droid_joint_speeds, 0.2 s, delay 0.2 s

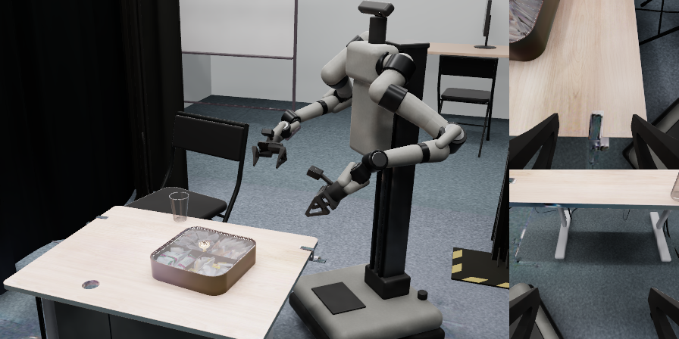R joints 45 54 19 -137 18 15 -39, 381 -173 136, 52 66 -54, 78 -62 0, 90. L joints 43 52 33 -134 21 29 -44, 406 290 143, 56 -47 -68, -64 -77 -1, 61. Torso joints 600. Base. Camera 1131 1748 869, -32 -88 -34, -94 34 0

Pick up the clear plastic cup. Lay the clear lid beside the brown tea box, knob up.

[0.00, 0.00, 0.00, 0.00, 0.00, 0.00, 0.00, 0.01, 0.00, 0.00, 0.00, 0.00, 0.00, 0.00, 0.00, 0.32, 0.000, 0.048, 0.000, 0.01]
